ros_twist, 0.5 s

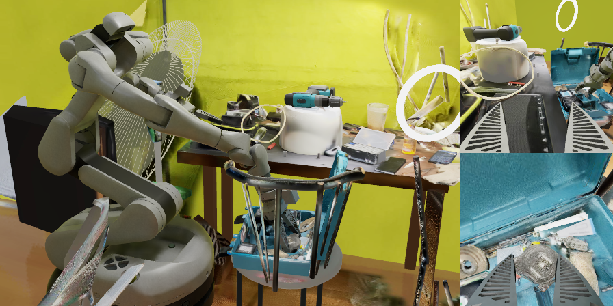R 687 -62 36, 42 6 -91, -19 -97 -15, 79. L 274 266 313, 92 2 -40, 2 -100 1, 119. Camera 1015 -1608 932, -32 88 -34, 94 34 0

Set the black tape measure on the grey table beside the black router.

right_twist: {linear: {x: 0.002, y: 0.000, z: 0.000}, angular: {x: 0.00, y: 0.00, z: 0.00}}
right_gripper: {position: 0.073}
left_twist: {linear: {x: 0.000, y: 0.000, z: 0.000}, angular: {x: 0.00, y: 0.00, z: 0.00}}
left_gripper: {position: 0.119}
